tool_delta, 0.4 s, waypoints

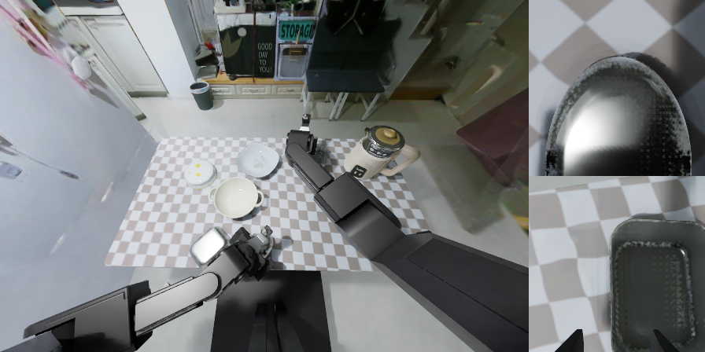R 160 508 429, 32 81 49, 93 -18 -31, 36. L -30 583 56, 30 90 30, 69 1 -72, 99. Base. Camera 615, -1 87 50, 100 1 0

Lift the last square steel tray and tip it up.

R500493496501500500501 L512506428498499500501 B500500500
